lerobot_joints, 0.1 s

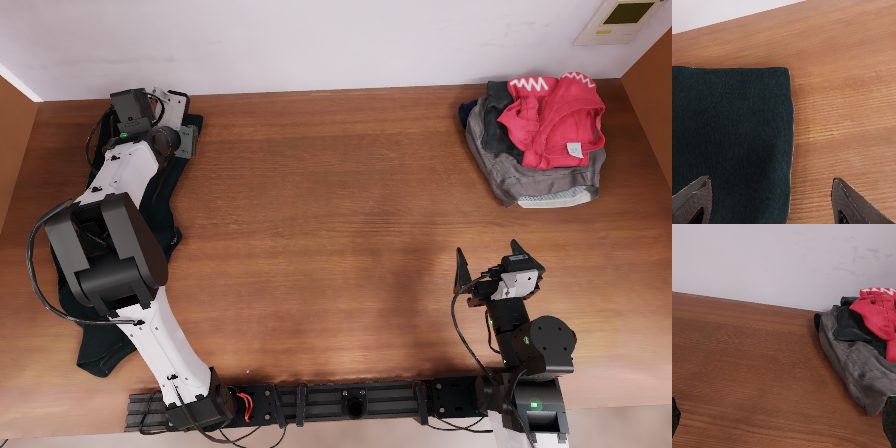R joints -4 2 1 -6 -7 -8, 243 -244 180, 99 6 -13, 8 -99 11, 91. L joints 13 131 99 -16 8 24, 581 367 83, 67 1 -75, -17 -97 -16, 56. Camera 71 28 797, 35 -1 -94, -4 -100 0
{"right_j1.pos": -3.7, "right_j2.pos": 1.6, "right_j3.pos": 0.6, "right_j4.pos": -5.8, "right_j5.pos": -7.4, "right_j6.pos": -7.6, "right_grip.pos": 100, "left_j1.pos": 12.8, "left_j2.pos": 131.5, "left_j3.pos": 99.0, "left_j4.pos": -16.5, "left_j5.pos": 8.2, "left_j6.pos": 24.2, "left_grip.pos": 61}

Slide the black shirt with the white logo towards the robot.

{"right_j1.pos": -3.7, "right_j2.pos": 1.6, "right_j3.pos": 0.6, "right_j4.pos": -5.8, "right_j5.pos": -7.4, "right_j6.pos": -7.6, "right_grip.pos": 100, "left_j1.pos": 13.1, "left_j2.pos": 131.8, "left_j3.pos": 99.7, "left_j4.pos": -16.3, "left_j5.pos": 8.2, "left_j6.pos": 24.7, "left_grip.pos": 60}
